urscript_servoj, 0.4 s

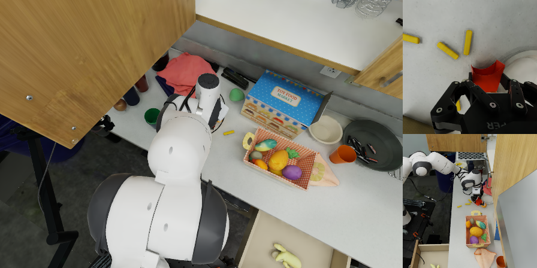R joints 25 40 0 -97 2 142 65, 629 307 230, 6 8 -100, 65 76 10, 63. Camera 279 62 1053, 31 24 -92, 61 -79 0
servoj([0.4434, 0.6917, 0.0055, -1.7017, 0.0365, 2.4835, 1.1325])
rq_move(72)

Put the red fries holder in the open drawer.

servoj([0.3586, 0.4163, 0.0384, -1.9684, 0.0484, 2.4723, 0.8938])
rq_move(109)
